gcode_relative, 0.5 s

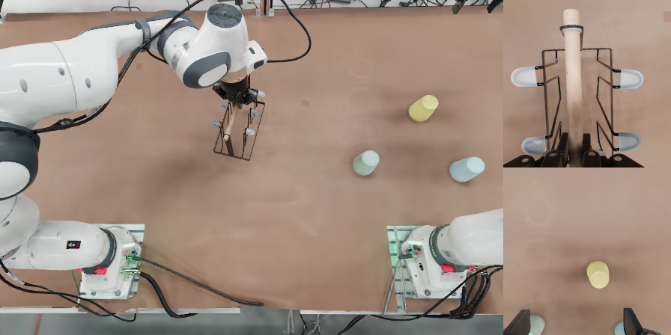R 579 -533 402, -7 0 -100, 2 -100 0, 84. L 420 93 225, 0 0 -100, -27 -96 0, 13. Camera -42 32 1050, 30 2 -95, -1 -100 -3

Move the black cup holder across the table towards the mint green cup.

T2 G91 G1 X6.3 Y-36.5 Z-24.9 A0.2 B-0.1 C1.3 S0.0
